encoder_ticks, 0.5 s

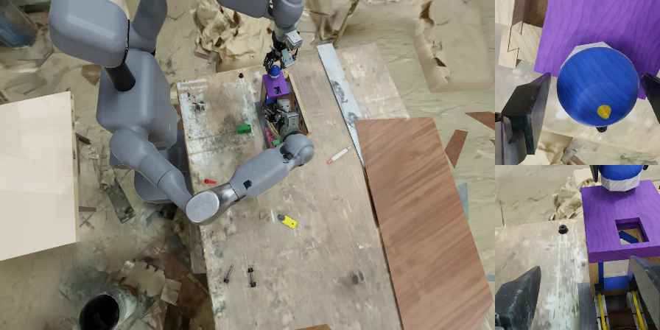R joints 38 45 -64 72 68 -11 -74, 525 -24 277, -15 87 -46, 99 17 0, 63. L joints -81 -87 128 -64 -84 39 75, 555 130 273, -1 0 -100, -91 -41 1, 62. Camera 379 -507 1088, 3 26 -96, 100 -8 1
2475,2557,1324,2873,2825,1922,1203,63,1128,1054,3503,1317,1087,2492,2901,62

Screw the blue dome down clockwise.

2475,2557,1324,2873,2825,1922,1203,64,1124,1058,3501,1308,1084,2493,2891,44
